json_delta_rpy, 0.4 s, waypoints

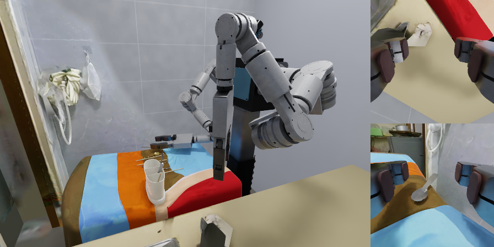R 556 -281 44, 87 -47 -13, -47 -88 -1, 101. L 441 441 259, -7 -4 -100, -66 -75 7, 102. Camera 759 927 631, -32 -88 -34, -94 34 0

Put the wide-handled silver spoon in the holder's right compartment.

{"right": {"position": {"x": -36.1, "y": -17.2, "z": 4.7}, "rotation": {"roll": -0.2, "pitch": 6.7, "yaw": 6.6}}, "left": {"position": {"x": -0.3, "y": 2.4, "z": -0.2}, "rotation": {"roll": 0.1, "pitch": 0.0, "yaw": 0.2}, "grip": 0.99}}
